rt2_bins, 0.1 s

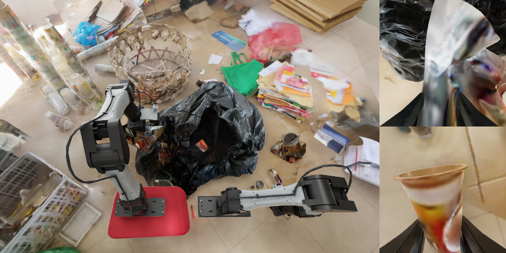R 30 -458 58, 23 11 -97, 23 -97 -5, 40. L 331 178 340, 1 -17 -99, -100 -9 1, 36. Camera -110 -32 1089, 51 0 -86, -1 -100 0

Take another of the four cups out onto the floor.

0 128 128 125 128 128 128 161 128 128 128 128 128 128 180
